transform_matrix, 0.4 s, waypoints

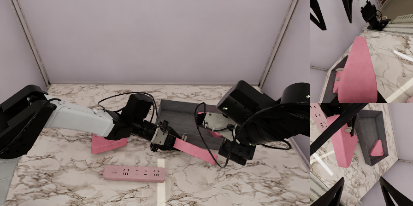R 198 -210 204, 54 9 -84, 79 -41 46, 79. L 250 -95 114, -20 -92 -34, -67 38 -64, 29. Camera -168 -8 632, 77 0 -64, 1 -100 1
right matrix: 0.301 0.788 0.536 0.198 0.908 -0.408 0.090 -0.210 0.290 0.460 -0.839 0.204; gripper: 0.079
left matrix: -0.715 -0.671 -0.196 0.250 -0.100 0.375 -0.921 -0.095 0.692 -0.639 -0.336 0.114; gripper: 0.029

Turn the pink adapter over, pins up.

right matrix: 0.608 0.777 0.163 0.193 0.690 -0.619 0.374 -0.211 0.392 -0.115 -0.913 0.207
left matrix: -0.980 -0.191 -0.064 0.262 0.042 0.116 -0.992 -0.104 0.197 -0.975 -0.105 0.130; gripper: 0.000
